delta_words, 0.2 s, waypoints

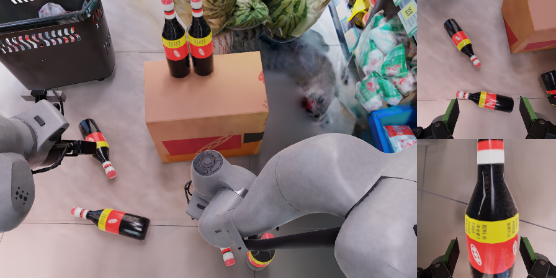R -23 948 306, 2 100 -2, -95 2 -31, 87. L -345 609 353, 3 89 46, 100 -2 -2, 88. Camera 987, -4 85 52, 100 5 0

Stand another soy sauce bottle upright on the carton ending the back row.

R left 5 down 7 tipaway 1 tipleft 1 open 1
